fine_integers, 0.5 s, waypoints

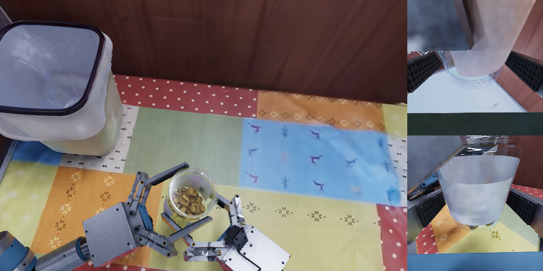R 514 39 168, 68 71 -19, 69 -70 -19, 83. L 513 0 237, 35 -89 29, 93 36 0, 92. Camera 389 9 721, 42 -4 -91, -5 -100 2
51376,3864,16813,-19422,-6232,-14775,8347,51280,44,23695,7630,11110,-10214,9201

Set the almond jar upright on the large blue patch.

53146,2109,16613,-20475,-5689,-15461,7801,48284,7385,25312,7624,11098,-10222,9340
